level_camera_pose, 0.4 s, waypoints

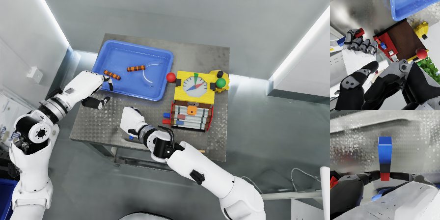R -103 754 279, 13 91 39, -93 -2 36, 13, tips -5 119 209, -5 150 202, -15 117 145, -33 120 143, -51 125 142. L -179 610 328, 79 61 -3, 35 -42 83, 20, tips 86 104 176, 87 155 181, 74 120 126, 90 120 117, 107 125 111. Camera 799, 0 91 41, 100 0 0
R474688320513591539407498536013t500500500i500500500m500500500r500500500l500500500 L455652332579561497535458583020t500500500i500500500m500500500r500500500l500500500

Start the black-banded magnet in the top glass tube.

R479684321502600505423498563000 L463656318567570523537441571028i500501500
